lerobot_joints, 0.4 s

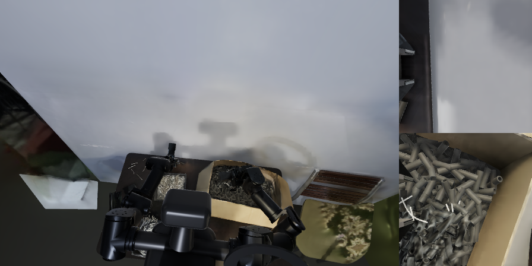R joints -25 -46 45 -100 26 19 81, 401 -222 115, -8 21 -97, 96 29 -1, 47. L joints -29 6 -17 -61 27 54 18, 572 170 21, 52 -1 -85, -3 -100 -1, 31. Camera -82 -44 1357, 57 4 -82, 11 -99 3
{"right_j1.pos": -24.5, "right_j2.pos": -45.7, "right_j3.pos": 44.7, "right_j4.pos": -100.2, "right_j5.pos": 25.9, "right_j6.pos": 19.2, "right_j7.pos": 81.0, "right_grip.pos": 44, "left_j1.pos": -29.1, "left_j2.pos": 5.8, "left_j3.pos": -16.6, "left_j4.pos": -61.2, "left_j5.pos": 27.3, "left_j6.pos": 54.2, "left_j7.pos": 17.6, "left_grip.pos": 29}

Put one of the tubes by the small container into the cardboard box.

{"right_j1.pos": -29.3, "right_j2.pos": -46.4, "right_j3.pos": 43.1, "right_j4.pos": -102.2, "right_j5.pos": 25.9, "right_j6.pos": 23.0, "right_j7.pos": 87.1, "right_grip.pos": 45, "left_j1.pos": -25.8, "left_j2.pos": 5.5, "left_j3.pos": -17.2, "left_j4.pos": -76.5, "left_j5.pos": 37.7, "left_j6.pos": 63.2, "left_j7.pos": 29.7, "left_grip.pos": 0}
